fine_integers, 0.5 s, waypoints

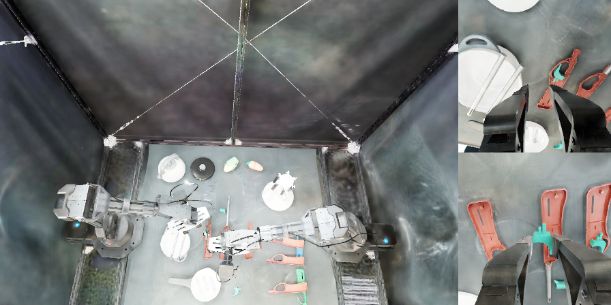R -59 13 65, -1 -1 -100, 8 100 -1, 21. L 8 160 108, -1 0 -100, 44 -90 0, 22. Camera -206 45 1264, 42 -2 -91, 2 -100 3
-5896,1264,6508,-1222,-31305,129,2093,810,15982,10836,-30609,-7060,118,2210

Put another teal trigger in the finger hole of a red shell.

-288,2873,6100,-2978,-31176,-2,1044,-4545,22509,11053,-31213,3287,12,2157
